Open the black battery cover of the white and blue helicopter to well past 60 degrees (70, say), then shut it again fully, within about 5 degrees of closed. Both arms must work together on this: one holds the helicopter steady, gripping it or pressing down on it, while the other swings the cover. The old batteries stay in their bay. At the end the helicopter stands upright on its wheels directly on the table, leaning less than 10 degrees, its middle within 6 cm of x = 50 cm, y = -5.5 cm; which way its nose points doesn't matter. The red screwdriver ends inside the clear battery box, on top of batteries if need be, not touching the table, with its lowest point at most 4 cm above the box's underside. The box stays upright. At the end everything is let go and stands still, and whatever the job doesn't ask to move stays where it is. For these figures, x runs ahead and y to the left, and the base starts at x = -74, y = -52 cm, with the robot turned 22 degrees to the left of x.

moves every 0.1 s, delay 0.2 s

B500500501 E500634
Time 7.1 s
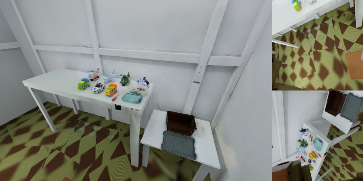C531 R618494305501569572496572431084e578486312 L391495309501572570575546452084e350494310 E500537

E500634
E500586
E500522
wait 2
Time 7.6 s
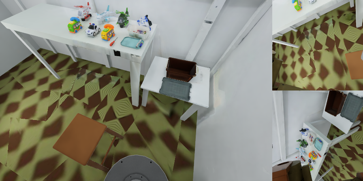C557 R612488300501569572497572431084e571480307 L385488303501572570575546452084e344488303 E500557

B505498501
B509497501
B514495501
B516493501
B517492501
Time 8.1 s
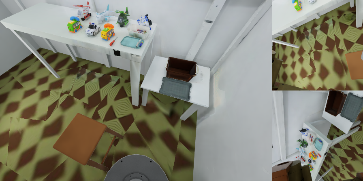C557 R612488301501569572497572431084e572480308 L385488304501572570575546452084e344488304 E500557

B517492502
B517492502
B517492502
B517492502
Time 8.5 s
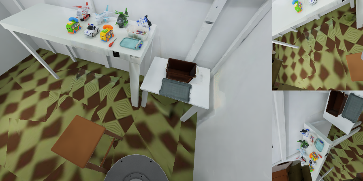C558 R614490304501569572497572431084e574482311 L388490307501572570575546452084e346490307 E500557

B517492502
B518492502
B518492501
B518492501
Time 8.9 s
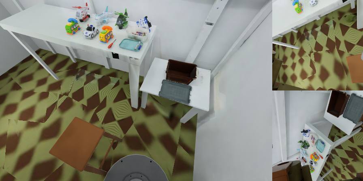C557 R615490301501569572497572431084e575482308 L388490304501572570575546452084e347489305 E500557

B517492501
B517493502
B517493502
B517493502
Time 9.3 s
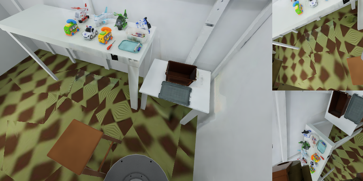C557 R614489302501569572497572431084e574481309 L387489305501572570575546452084e346489305 E500557

B517492502
B517492502
B517492501
B517492502
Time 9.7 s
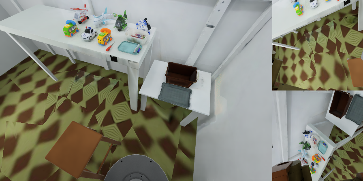C556 R615490301501569572496572431084e575482308 L389490305501572570575546452084e347489305 E500557

B517492502
B517492502
B517492502
B517492501
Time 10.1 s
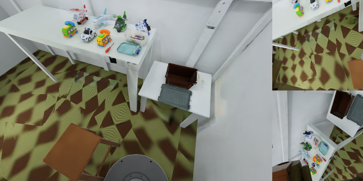C557 R615490303501569572496572431084e575482310 L388490307501572570575546452084e347490308 E500557

B517492501
B517492502
B517492502
B518492502
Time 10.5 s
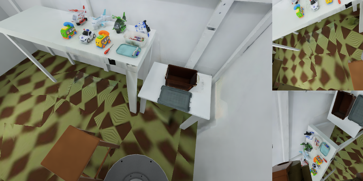C557 R613491305501569572496572431084e572483312 L386491308501572570575546452084e345490309 E500557

B518492502
B518492502
B517492501
B517493501
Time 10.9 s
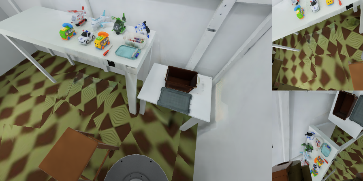C556 R616491305501569572497572431084e576483311 L389491307501572570575546452084e348490307 E500557

B517493502
B517493502
B517492502
B517492502
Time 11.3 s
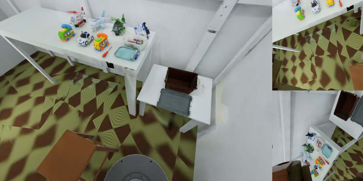C557 R616488301501569572496572431084e575480308 L389488305501572570575546452084e348488305 E500557

B517492502
B517492502
B517492501
B517492501
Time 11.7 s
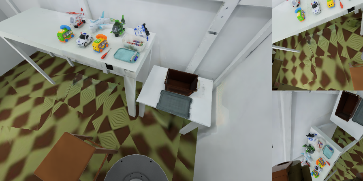C557 R613491303501569572496572431084e573483310 L387491307501572570575546452084e345490308 E500557

B517492502
B517492502
B517492502
B517492502
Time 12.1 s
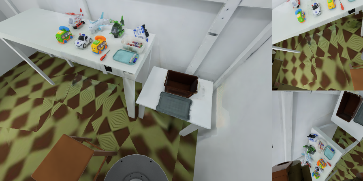C557 R613493304501569572497572431084e572484311 L386493306501572570575546452084e345492307 E500557

B517492501
B517492501
B518492502
B518492502
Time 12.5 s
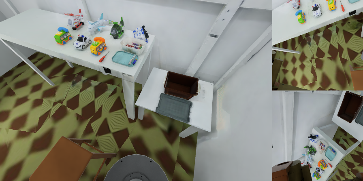C556 R613490304501569572497572431084e573481311 L386490306501572570575546452084e345489307 E500557

B518493502
B517493502
B517492501
B517492502
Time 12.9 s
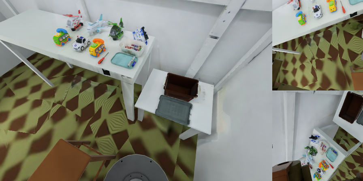C558 R612488305501569572497572431084e571480312 L385488307501572570575546452084e344487307 E500557

B517492502
B517492502
B517492501
B517492502
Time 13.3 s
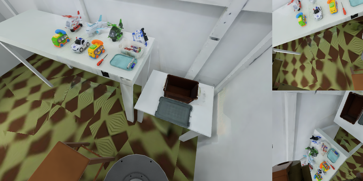C557 R615491303501569572497572431084e574482310 L388491305501572570575546453084e347490305 E500557

B517492502
B517492502
B517492501
B517492501
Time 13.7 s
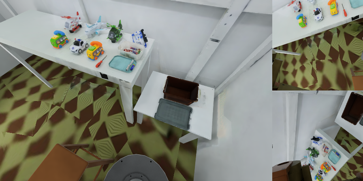C557 R615491303500569572498572431084e574483310 L388491303500572570576546453084e347490303 E500557

B517492502
B517493502
B517493502
B517493502
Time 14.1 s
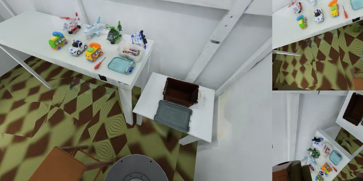C558 R615490301501569572497572431084e575482308 L388491304501572570575546452084e347490304 E500557

B517492502
B517492502
B517492501
B518492501
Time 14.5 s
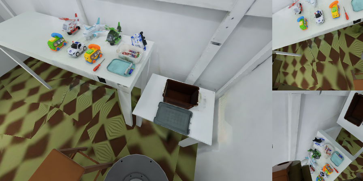C557 R614490300501569572497572431084e574482307 L387490303501572570575546452084e346490304 E500557

B518492502
B518492502
B517492502
B517492502
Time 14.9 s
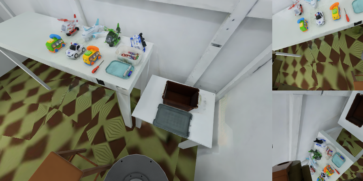C557 R612490301501569572497572431084e572482308 L386490304501572570575546452084e344490304 E500557

B517492502
B517492502
B517492501
B517492501
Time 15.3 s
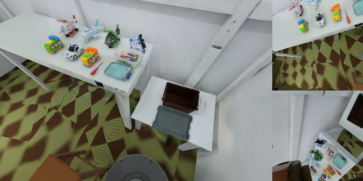C557 R616487297502569572496572431084e576479305 L390488302502572570574546451084e348487303 E500557

B517492502
B517492502
B517492502
B517492502
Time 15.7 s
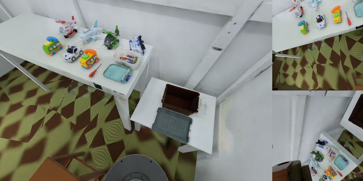C557 R615490298502569572496572431084e574482306 L388491304502572570574546451084e347490305 E500557

B517492502
B517492501
B517493501
B517493502
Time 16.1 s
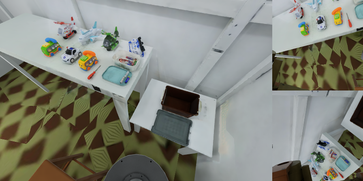C557 R615489303501569572497572431084e575481310 L388489306501572570575546452084e347488306 E500557

B517493502
B517492502
B517492502
B517492502
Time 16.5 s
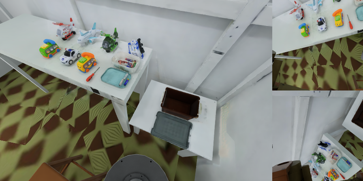C557 R615493303501569572497572431084e574485310 L388493305501572570575546452084e347492306 E500557

B517492501
B517492501
B517492501
B517492502
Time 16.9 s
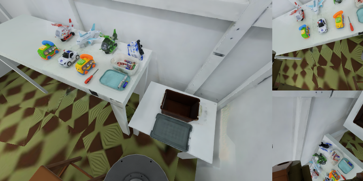C557 R616487300501569572496572431084e575479307 L389488304501572570575546452084e348487305 E500557

B517492502
B517492502
B517492502
B518492502
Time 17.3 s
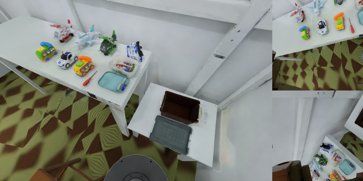C557 R617487301502569572496572431084e577479308 L390487306502572570574546451084e349487307 E500557

B518492502
B518492501
B517492502
B517492502
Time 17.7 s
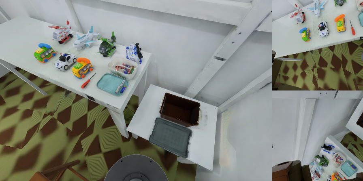C557 R613494301501569572496572431084e573486309 L386495306501572570575546452084e345494306 E500557

B517492502
B512494501
B508496500
hold
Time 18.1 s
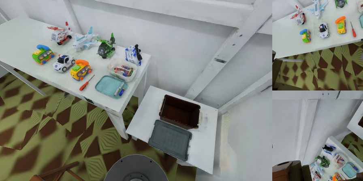C557 R617491299501569572496572431084e576483305 L390491302501572570575546452084e348491302 E500557

hold
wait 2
R497504499499498501500 L501502501
R495509498497496501500 L503504503499501499500
R490518497494491502500e472498484 L506509506498503498500e484509495
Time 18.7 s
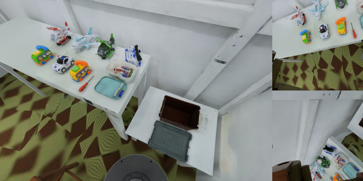C557 R615488300501570572496572430084e573480307 L388488304501572570575546452084e346488305 E500557

R485525496492486504500e465497478 L508513508497503497500e480513495
R480531496489480507500 L508519511496503496500
R477536495487476509500 L511524514495505496500
R477537496486474511500 L512527517494505497500
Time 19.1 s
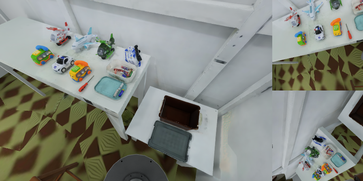C557 R609503296481578560509562422084e565483299 L393497305507574566574540446084e343497302 E500557

R477536497485471513500e491498491 L512530519493505497500
R482532498486470515500e500496494 L510532519492504498500e490530509
R485528499488471516500 L508532519492503500500e491528508
R489526500490471518500 L507532519492502501500
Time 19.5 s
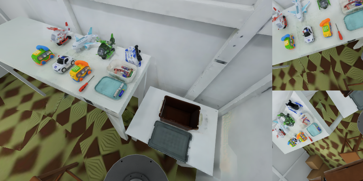C557 R600513298450581532530550419084e561479299 L397504314515579559571532438084e339504310 E500557

R493525501491471519500 L506533519492501502500
R498525501494472520500 L505533519491500502500
R501526501497472522500e532494510 L504534518491500502500
R505529499502474523500e539493511 L504534517492500503500
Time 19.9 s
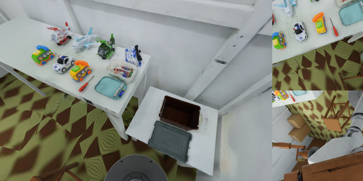C557 R596524297424565492551551431084e568478302 L400518322515586549569526432084e337515313 E500557

R508532498505475523500 L505534516492500503500
R510537497509477523500 L506534515492499502500
R512543496514479523500 L506535515492498501500
R511548496518482522500 L506535515493498500500
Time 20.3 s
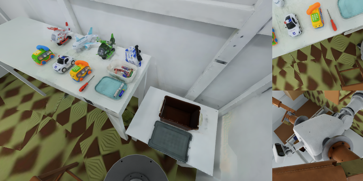C557 R599540297416536459552576461084e587478308 L402534330512592537569519430084e336526316 E500557

R509552497521484521500 L507535514493498500500e503527506
R503555503525488520462 L508535512494498500460e504526506
R498557508527492519462 L510536511494498499460
R491556517526495516483 L509536511494497499470
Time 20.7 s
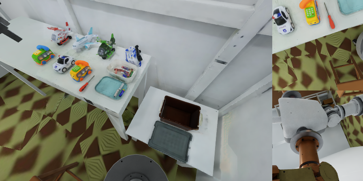C557 R602559296418526448533594496073e605482314 L405547336510595529570513430073e336535318 E500557

R484554526526498515500 L509536510495496500485
R476548536524502513500 L509536509495496500500
R471543543522506511500 L509536509495496499500
R468535550518508509500 L509536508495496500500
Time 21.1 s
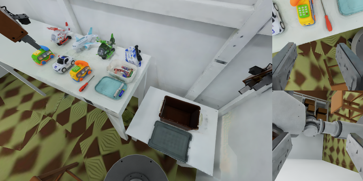C557 R595586307414526456507591541047e621494321 L410564341510597521574506433034e337545318 E500557

R465529555515510508500e499527514 L508536506495496500500
R463521557512511507500e492524513 L508537505495496500500
R462517558508512505500 L508537505496495501500
R461511560505514504500 L508537504497495501500e506523501
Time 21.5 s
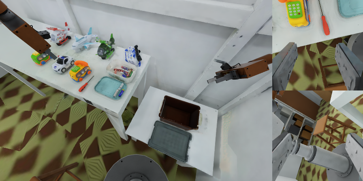C557 R584601325407524473503580560047e626507323 L414581341510598515577502437033e339556316 E500557

R460506560502514504500 L508537502497496501500e506524500
R459501560499514503500 L508538501497495501500
R459498560497514503500 L508537500497495501500
R458495557494514502500e465505505 L507537499498496501500
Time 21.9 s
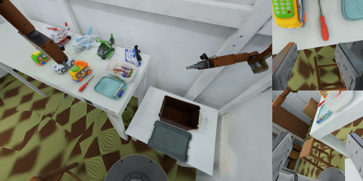C557 R567605352402519495512577563047e620514327 L418597343508599512582500443033e341565316 E500557

R457493555491514501500e459501503 L507537498499495500500
R460491548490512500500 L507533497500496500500
R465490541490511500500 L506528496500497501500
R473492529492508499500 L504521497500497501500
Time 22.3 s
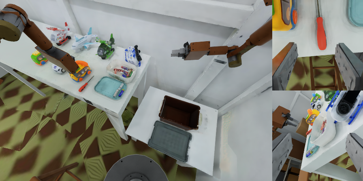C557 R547603379403518516524585547047e606516329 L421614342506599510586500450033e342573314 E500557

R480493521494505499500 L503516497
R488495513497503500500 L502509498500499500500e503512497
R495498506499501500500e490499499 L501504499e503511498
R498499502e492500499 L501502499
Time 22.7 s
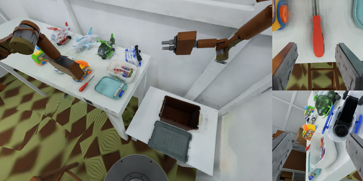C557 R537596392405521522528588537047e598510331 L421617344505599510588501452033e342573316 E500557

hold
hold
hold
L499505500499498501500
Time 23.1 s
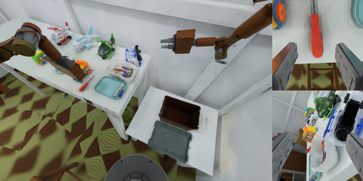C557 R536596393405521523528589537047e596510331 L422618344505599510588501452033e343576316 E500557

L499510500497497501500
L500518500495497502500
L499525499493496503500
L499526498495496502500
L500525499497497502500
